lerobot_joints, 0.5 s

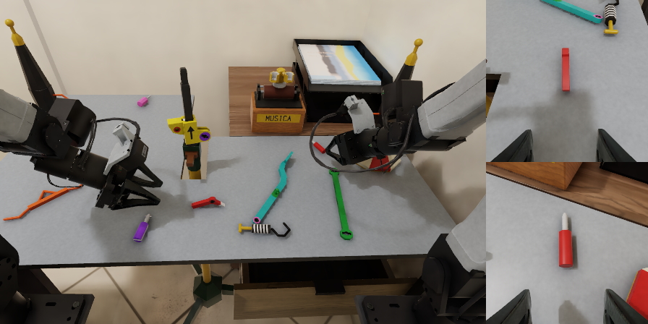R joints 0 93 33 16 -19 -18, 376 -255 39, 67 33 -66, 44 -90 0, 49. L joints -7 86 28 -12 55 68, 222 144 48, 9 -83 -54, -99 -10 -2, 43. Camera -166 -14 465, 75 -2 -66, -1 -100 3
{"right_j1.pos": -0.3, "right_j2.pos": 93.3, "right_j3.pos": 33.0, "right_j4.pos": 15.9, "right_j5.pos": -19.4, "right_j6.pos": -18.1, "right_grip.pos": 50, "left_j1.pos": -7.1, "left_j2.pos": 86.0, "left_j3.pos": 28.1, "left_j4.pos": -12.2, "left_j5.pos": 54.8, "left_j6.pos": 67.5, "left_grip.pos": 44}

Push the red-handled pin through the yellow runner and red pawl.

{"right_j1.pos": -0.1, "right_j2.pos": 93.5, "right_j3.pos": 34.0, "right_j4.pos": 15.8, "right_j5.pos": -20.2, "right_j6.pos": -18.0, "right_grip.pos": 50, "left_j1.pos": -10.8, "left_j2.pos": 90.0, "left_j3.pos": 25.3, "left_j4.pos": -1.0, "left_j5.pos": 55.9, "left_j6.pos": 60.4, "left_grip.pos": 45}
